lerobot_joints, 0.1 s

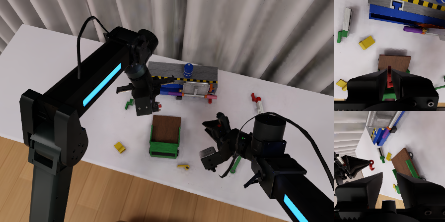R joints 11 97 46 5 -34 -118, 374 -70 162, 45 68 -58, -35 -46 -81, 23. L joints -13 136 118 -72 15 153, 443 110 130, -7 -26 -96, 26 -94 23, 5. Camera 149 6 763, 38 7 -92, 20 -98 0
{"right_j1.pos": 11.0, "right_j2.pos": 96.8, "right_j3.pos": 45.9, "right_j4.pos": 5.4, "right_j5.pos": -34.2, "right_j6.pos": -118.4, "right_grip.pos": 27, "left_j1.pos": -13.3, "left_j2.pos": 136.0, "left_j3.pos": 117.8, "left_j4.pos": -71.8, "left_j5.pos": 14.6, "left_j6.pos": 152.8, "left_grip.pos": 6}

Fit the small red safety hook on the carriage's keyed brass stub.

{"right_j1.pos": 14.3, "right_j2.pos": 104.0, "right_j3.pos": 50.2, "right_j4.pos": 8.3, "right_j5.pos": -37.3, "right_j6.pos": -123.5, "right_grip.pos": 28, "left_j1.pos": -16.5, "left_j2.pos": 139.6, "left_j3.pos": 120.6, "left_j4.pos": -74.1, "left_j5.pos": 25.5, "left_j6.pos": 148.3, "left_grip.pos": 0}
